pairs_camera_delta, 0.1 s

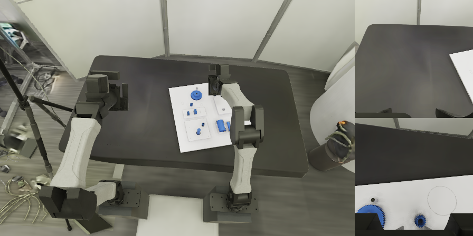R 194 -134 1078, -5 -20 98, 100 -6 4, 33. L -244 -62 828, 3 -35 94, 100 5 -2, 73. Camera 934, 0 -47 -88

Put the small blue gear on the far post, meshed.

R: position x=+10 y=+2 z=-7 rotation rx=+0.6 ry=+0.7 rz=+1.3 grip=-1 | L: position x=+0 y=+0 z=+0 grip=+1
